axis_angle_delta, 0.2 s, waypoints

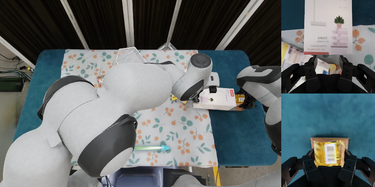R 462 -550 44, 0 3 -100, -100 1 0, 61. L 462 -287 79, 0 -26 -97, -100 0 0, 50. Camera 151 -12 834, 37 2 -93, 6 -100 1

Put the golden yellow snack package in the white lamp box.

right position: -0.2 0.9 -0.4; rotation: -0.94 -0.13 -0.30 0.3; gripper: 6.0
left rotation: -0.42 -0.06 0.90 0.1; gripper: 5.0
